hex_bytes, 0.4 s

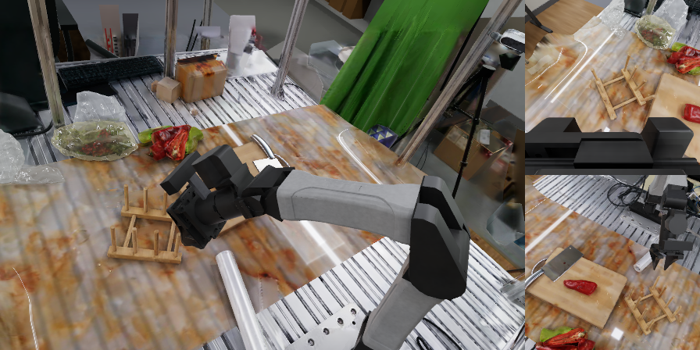R -5 601 409, -57 79 23, 38 0 92, 39. Camera 726, 16 69 71, 97 -23 0

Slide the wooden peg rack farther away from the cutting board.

7FC7F89BD8087FB7FB85F
